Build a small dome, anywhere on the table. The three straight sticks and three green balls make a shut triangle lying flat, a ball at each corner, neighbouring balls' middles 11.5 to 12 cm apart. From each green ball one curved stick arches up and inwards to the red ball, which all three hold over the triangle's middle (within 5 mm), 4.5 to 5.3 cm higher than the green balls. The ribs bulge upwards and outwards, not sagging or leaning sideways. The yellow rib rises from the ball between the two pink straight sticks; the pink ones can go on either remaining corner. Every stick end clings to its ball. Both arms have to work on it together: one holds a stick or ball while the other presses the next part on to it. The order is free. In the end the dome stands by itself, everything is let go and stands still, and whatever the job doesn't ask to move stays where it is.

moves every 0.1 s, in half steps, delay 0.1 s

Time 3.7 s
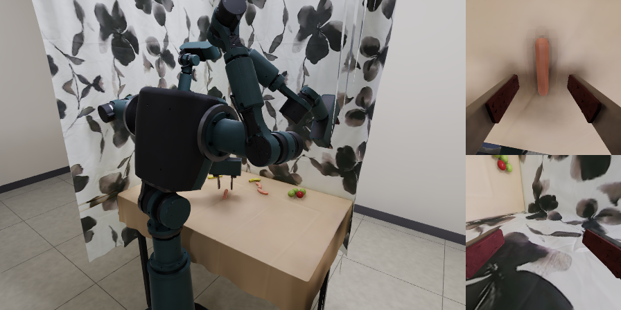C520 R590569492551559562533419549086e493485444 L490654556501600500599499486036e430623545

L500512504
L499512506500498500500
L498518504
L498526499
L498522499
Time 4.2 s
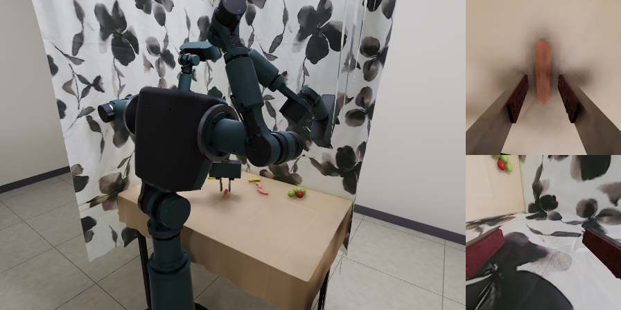C520 R590569492551559562533419549086e493485444 L490659557501600500599499487032e428624545

L500518500
L500516500
L500510500
L500506500
L500504500500500500475
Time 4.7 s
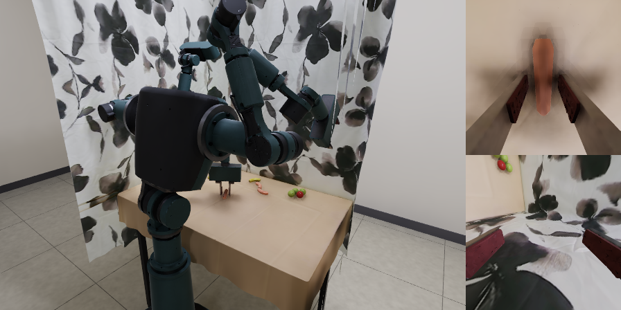C520 R590569492551559562533419549086e493485444 L490662557501600500599499487032e427625545

L500502500500500500475
L500500500500500500489
L500500500500500500491
L500500500500500500491
L499500502500500500491
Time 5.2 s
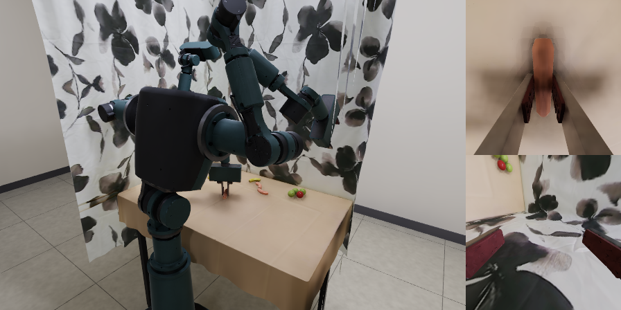C520 R590569492551559562533419549086e493485444 L490662557501600500599499487016e427625545

L500488500
L500478500
L502444490
L507414481
L512402470
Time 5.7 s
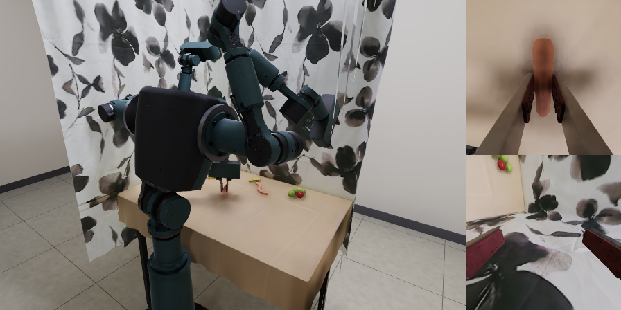C520 R590569492551559562533419549086e493485444 L490652555500600500599500488016e430623544

L513402462
L511444476
L504486495e510490487
Le502498490
hold
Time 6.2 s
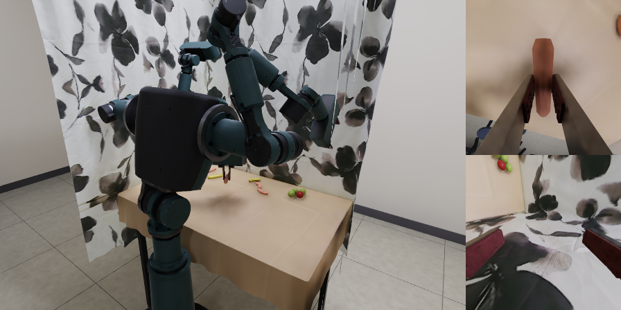C520 R590569492551559562533419549086e493485444 L492639551501600500599499488016e438616540

hold
hold
R501500503498498499500e502500501
R504498511495494496500e506500507
R507498519491488491500e509500513
R510498527486480487500e516500518
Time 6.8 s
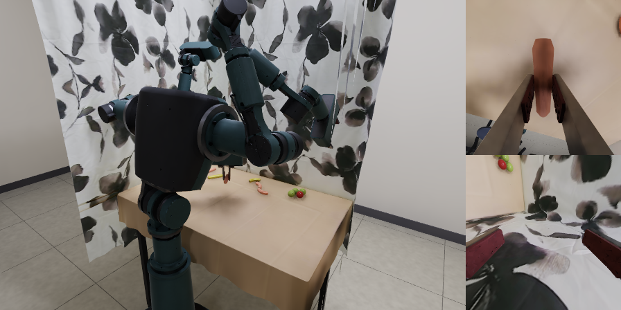C520 R591569494550560562528420554086e495485446 L492639551501600500599499488017e438616540

R512498536482472483500e521502525
R514502546477468478500e523504531
R515504553472462474500e528506535
R514508560471456473500e532508539
R514514564467452471500e537510544
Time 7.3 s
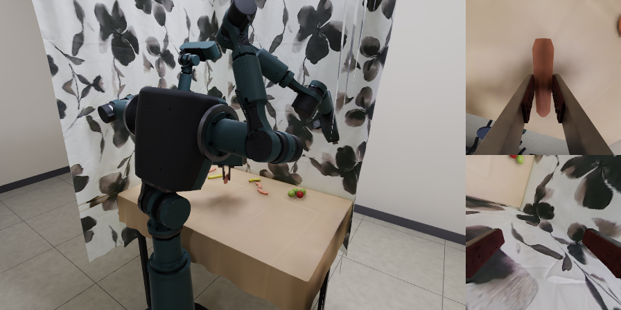C520 R595569507542564564490433574086e502487454 L492639551501600500599499488017e438616540

R512520565466448469500e536514546
R508528568464442468500e539520549
R506536571462436467500e542524553
R502544572461432464500e543528553
R497550572461428464500e541532550
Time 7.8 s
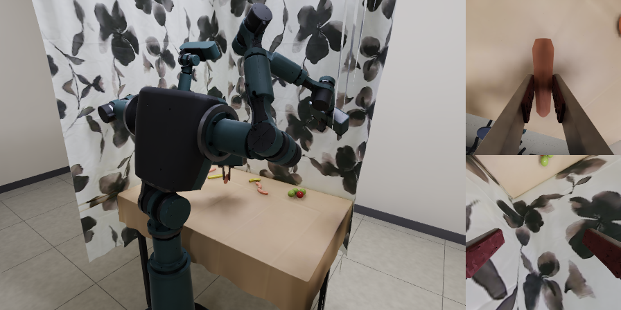C520 R597577526529574560431473567086e512492467 L492639551501600500599499488017e438616540

R494560565462426467500e542538551
R488570563462422467500e542544553
R484576557463422470500e539548549
R480582552463418470500e540552547
R474586545466418473500e535554543
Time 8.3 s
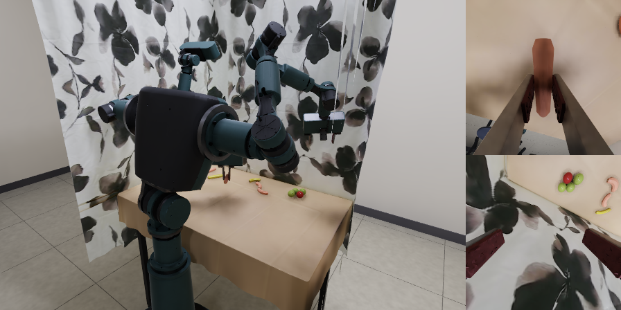C520 R594595543514587547401515501086e523504480 L492639551501600500599499488017e438616540

R471590539467416476500e533558542
R470590532468416478500e531560539
R465590528471418482500e528562535
R465588519475420484500e521560530
R463586513475424486500e519560526
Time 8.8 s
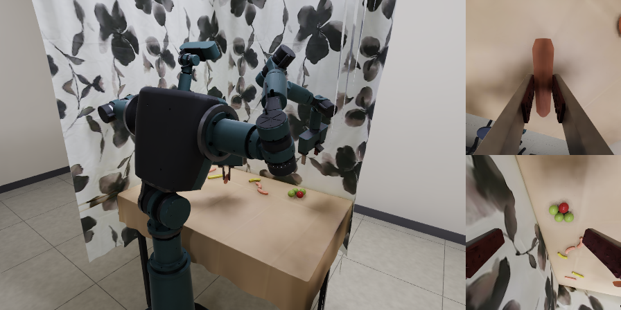C520 R586619552503596526437523425086e531519490 L492639551501600500599499488017e438616540

R461584508476428489500e518558524
R464578507480430491500e516556518
R463572503483434494500e512554517
R465566499485440495500e509550513
R467558500486446496500e508544511
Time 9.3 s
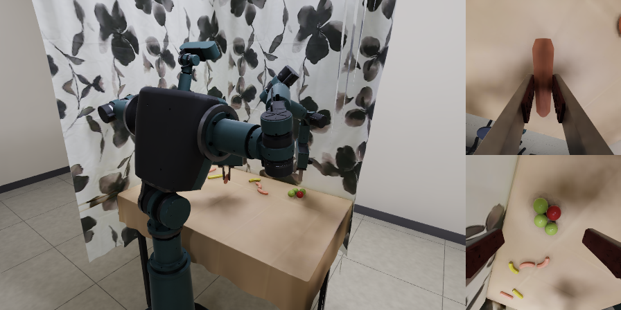C520 R576639554500600509498509400086e535534495 L492639551501600500599499488017e438616540

R470550499488452497500e507542508
R477540498490462498500e504534506
R479534497492470498500e505528504
R486524498496478500500e503518504
R492512498497488501500e502512501
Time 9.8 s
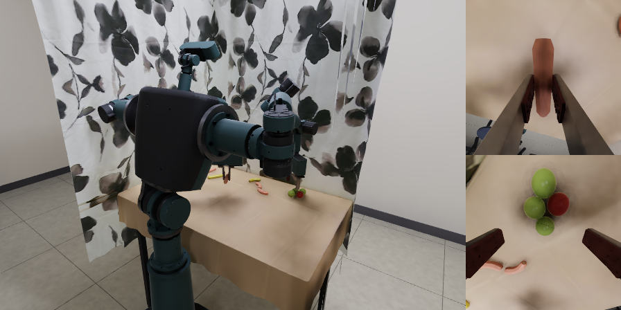C520 R570649553501600501532501405086e536542497 L492639551501600500599499488017e438616540

R498504499e500504500
hold
hold
hold
hold
R498508499500500500460
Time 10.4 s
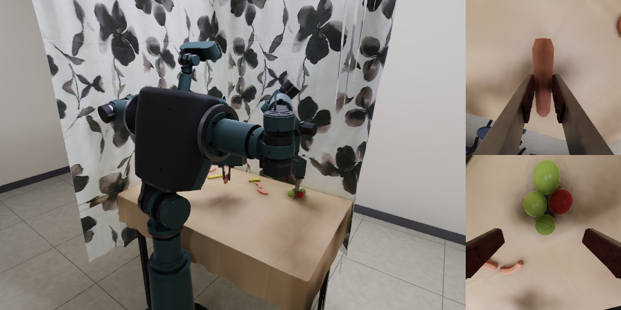C520 R570649553501600500533500406086e536544497 L492639551501600500599499488017e438616540

R499516497500500500460
R501518498500500500474
R501520498500500500493
R499520497
R499518497
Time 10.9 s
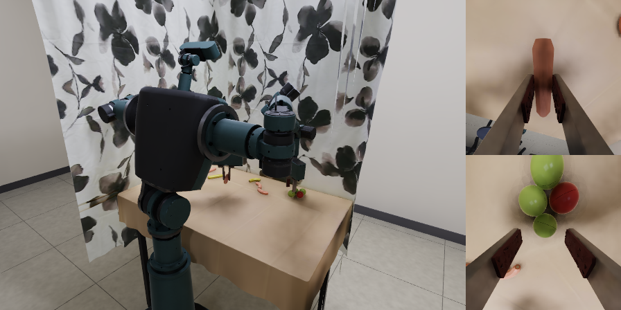C520 R569654553500600500534500406046e537546497 L492639551501600500599499488017e438616540

R501522498
R501526498
R500522500
R500518500
R500516500
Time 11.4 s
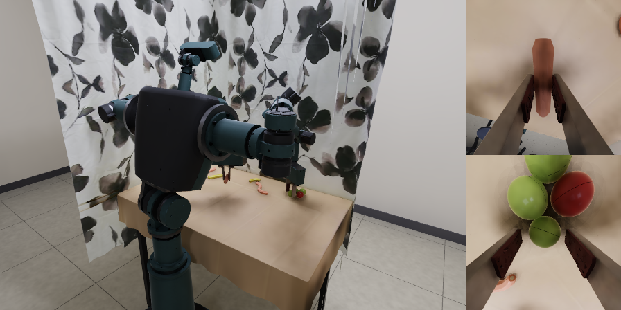C520 R569660552500600500534500406046e538550497 L492639551501600500599499488017e438616540

R500512500
R500508500
R500502500500500500490
R500500500500500500490
hold
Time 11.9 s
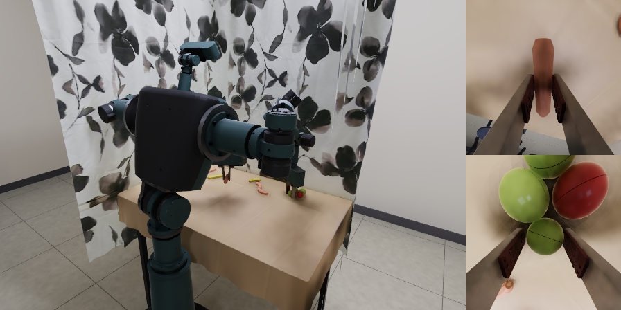C520 R569661552500600500534500406036e539551497 L492639551501600500599499488017e438616540

hold
hold
hold
R500500500500500500484
R500500500500500500484
R500500500500500500488
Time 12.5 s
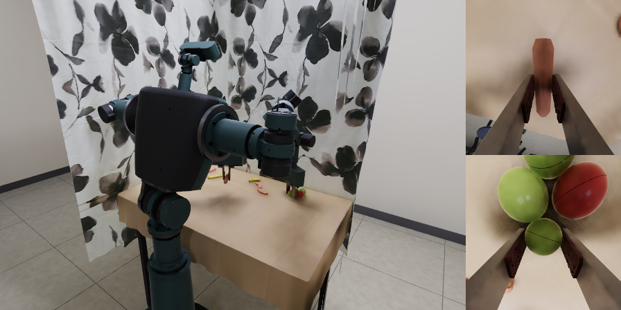C520 R569661552500600500534500406033e538550497 L492639551501600500599499488017e438616540

R500500500500500500488
R500500500500500500488
R499488497
R495478496
R487444490
R479414484
R475402477
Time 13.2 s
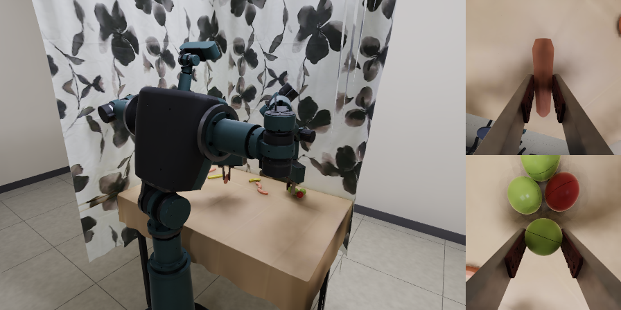C520 R567650550500600500534500406033e533542497 L492639551501600500599499488017e438616540

R470400475
R485440489
R496486498
hold
hold
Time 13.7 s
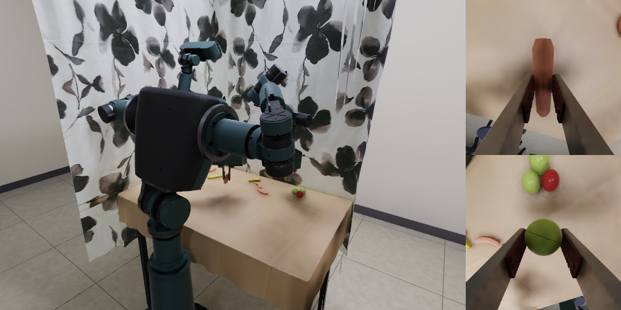C520 R562637547500600500534500406033e524531495 L492639551501600500599499488017e438616540

hold
L503504499500496500490e500500500
L513512495500484500490e501500498
L525524490500472500490e501498498
L531534486498464499490e501498498
L534540483498458499490e500500500
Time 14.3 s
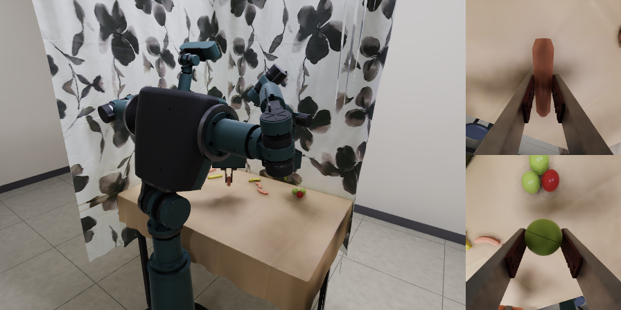C520 R562637547500600500534500406033e524531495 L496644549501600500600499508016e439616540

L535544481498456499490e502498501
L533546480497458501490e503498499
L526542483497462501490e503498499
L519532487499470502490e501500498
L511520492499482502490e501498498
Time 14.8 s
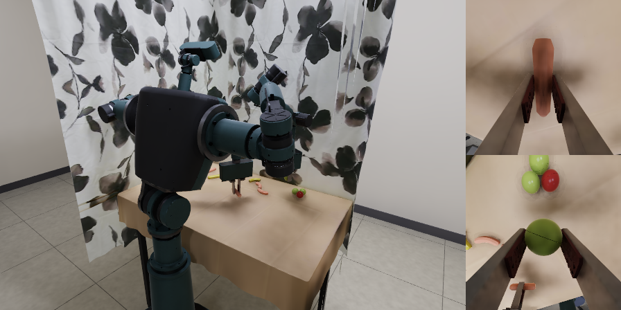C520 R562637547500600500534500406033e524531495 L504655544500600499590501544016e439616539

L504506495500494500490e500500500
hold
hold
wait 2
R496502500501502503490e500498500
R487506500507508510490e503494499
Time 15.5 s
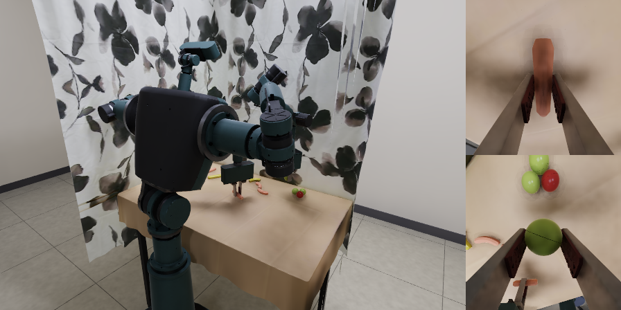C520 R562638547500600500534500406033e525530494 L505656544500600499588501547017e439616539

R473508501511516518490e508486497
R463508503516526527490e513482495
R458504505521534532490e519476493
R458500505521540534490e519472491
R458496505523544535490e522470490
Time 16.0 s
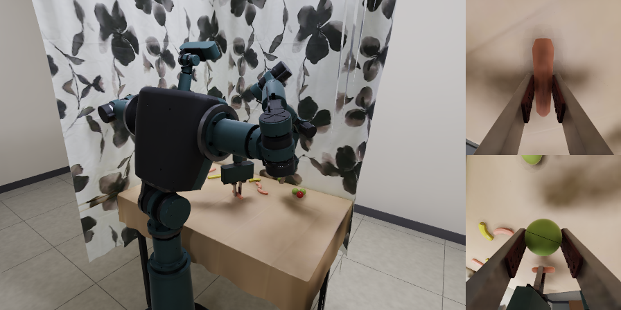C520 R552639548477595519506521402033e528525493 L505656544500600499588501547017e439616539

R462492502522550533490e524466487
R469488496517552530490e524464487
R475488486513550528490e525466485
R480490477510550525490e523468484
R480492471505546522490e521468483
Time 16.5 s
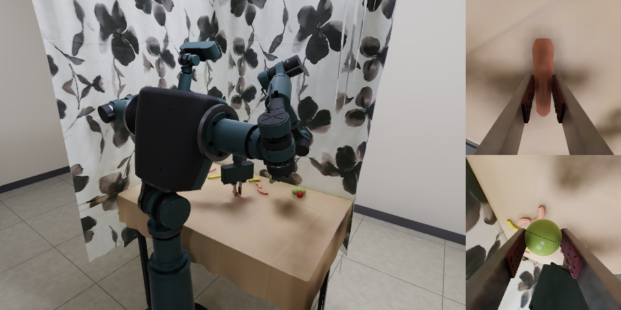C520 R544637545468582548455531416033e534517490 L505656544500600499588501547017e439616539

R480494467500540518490e518472484
R482496467498532514490e513476486
R487496472498524510490e510482489
R492498483497514505490e505488494
R496500494e501496498
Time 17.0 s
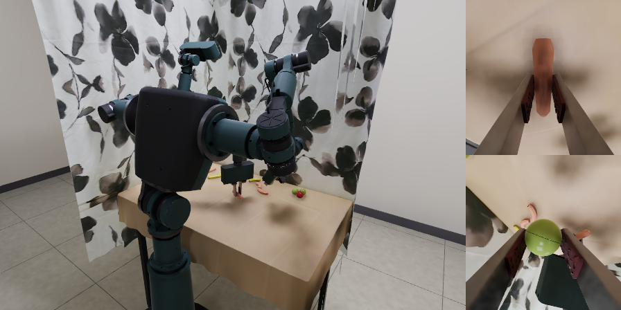C520 R540637537472579554431523431033e537511487 L505656544500600499588501547017e439616539

hold
hold
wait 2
R496504500e499502502
R479518503496508503490e494510508
R460536501493518506490e487518514
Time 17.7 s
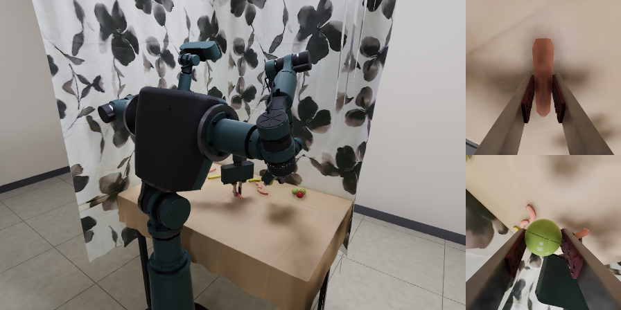C520 R538638538474579555428522434033e537512487 L505656544500600499588501547017e439616539

R440550492489522508490e483526518
R428556479484526510490e480528519
R420558467481526513490e479528517
R422552459479522512490e482526516
R432542457480518510490e483520512
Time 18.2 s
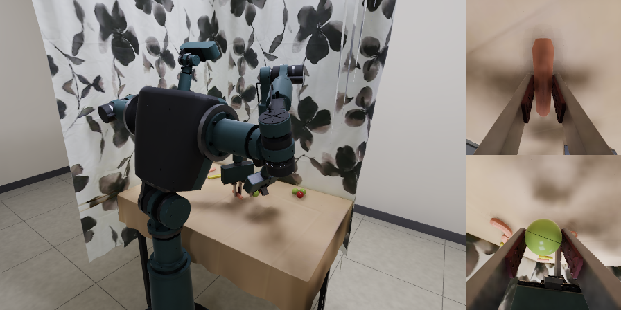C520 R520652531478585548414506450033e533518491 L505656544500600499588501547017e439616539

R456524471488512507490e490512507
R484508488496504503490e496506503
R497502496
hold
hold
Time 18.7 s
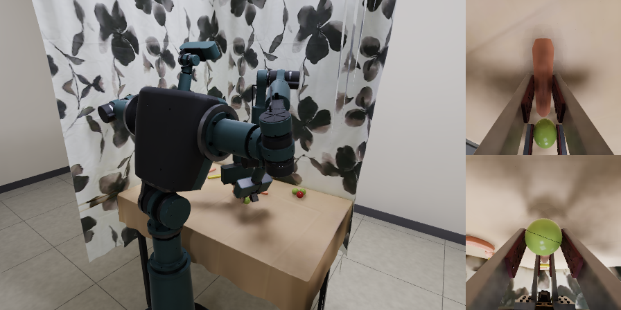C520 R514655528477587545411501454033e530520492 L505656544500600499588501547017e439616539

hold
R496502505e500502500
R490506513e494506504
R489508515e492508503
R493504506e496504503
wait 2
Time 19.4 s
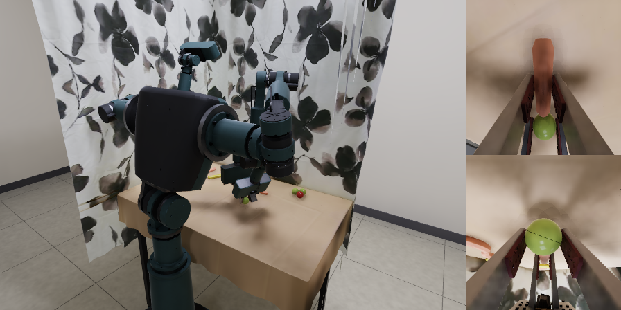C520 R513656530477587545411501454033e530521493 L505656544500600499588501547017e439616539

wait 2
R499500502
R498500504
R496500505
R496502505
R496502505
hold
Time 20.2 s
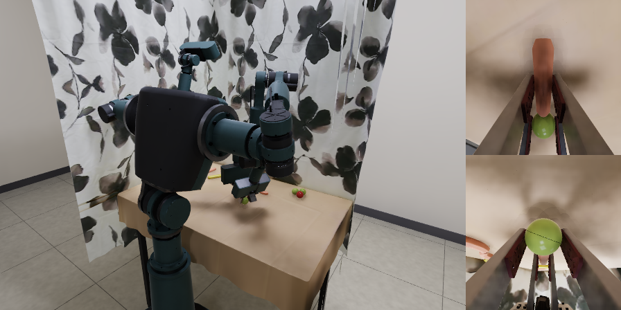C520 R512657530478587544412501453033e529522493 L504656544500600499588501547017e439616539

R498500504e485498499
R497500505e483500499
R497498505
R497498505
R498500504
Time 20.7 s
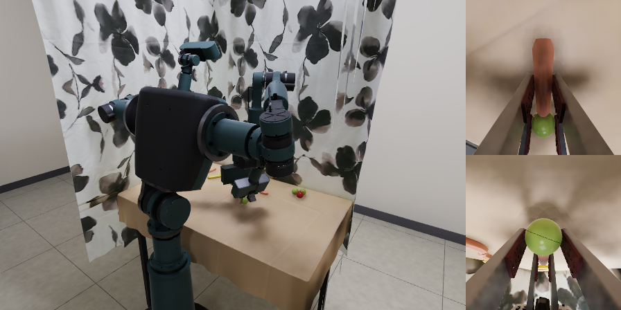C520 R511657531478587544411501454033e527522493 L504657544499600499588501547017e439616539

R498500504
R497500505
R497498505
R497500505e487500499
R497500505e485500499
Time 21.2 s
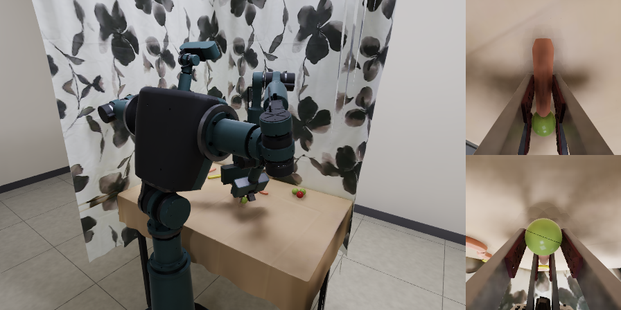C520 R511657532478587544411500454033e527522493 L504657544499600499588501547017e439616539

R500500500
hold
hold
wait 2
R501500498
R502500496
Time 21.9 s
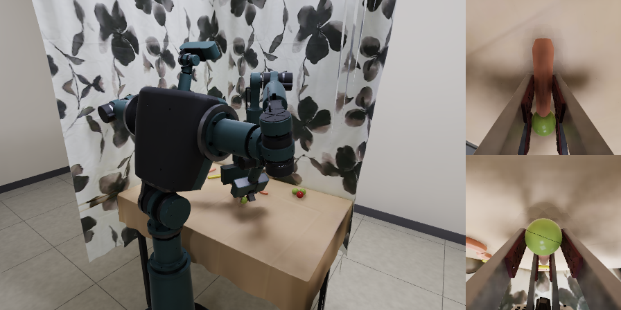C520 R511657532478587544411500454033e525522493 L504657544499600499588501547017e439616539

R503500495
R503500495
hold
hold
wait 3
R500500500500500500517
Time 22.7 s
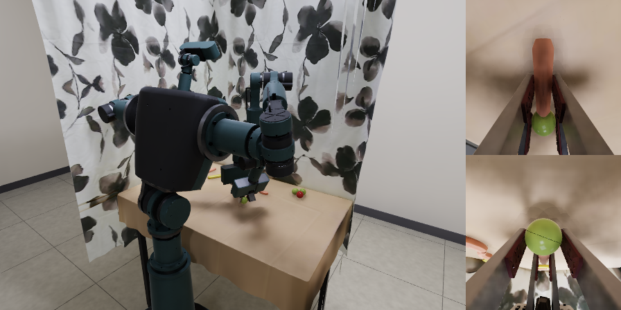C520 R511657532477587544411501454033e525522493 L504657544499600499588501547017e439616539

R500500500500500500517
R500500500500500500511
hold
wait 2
R503490495
R506480487
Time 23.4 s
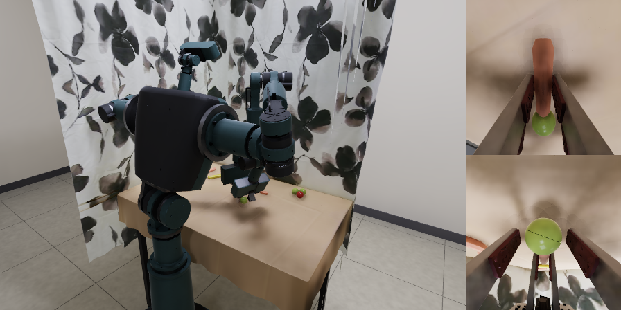C520 R511656532477587545411501454049e525520492 L504657544499600499588501547017e439616539

R510464483
R512450479
R512446479
R512444479
R512436484
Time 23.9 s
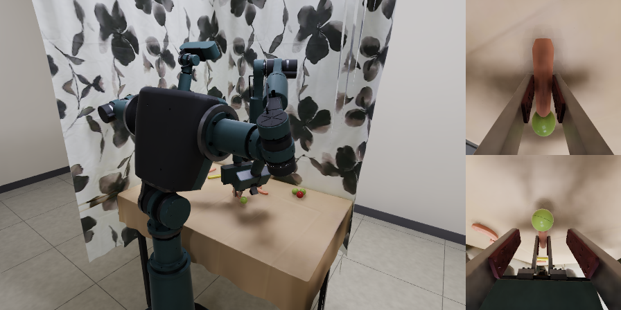C520 R514643526477586545411501454049e528509486 L504657544499600499588501547017e439616539

R510430487
R509430495
R504434502
R501464503
R502490501
